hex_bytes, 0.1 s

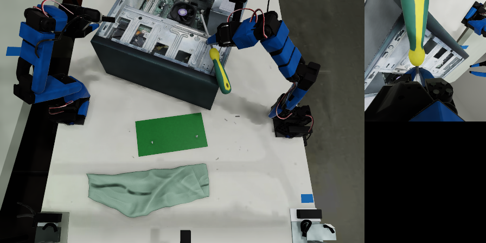R 77 464 373, -61 73 30, -78 -49 -39, 5. L -196 458 435, 39 67 63, -14 72 -68, 16. Camera 678, 3 94 34, 100 -4 0

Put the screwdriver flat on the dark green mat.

8568507FC7CA82F721FFF800800800800800800D8F
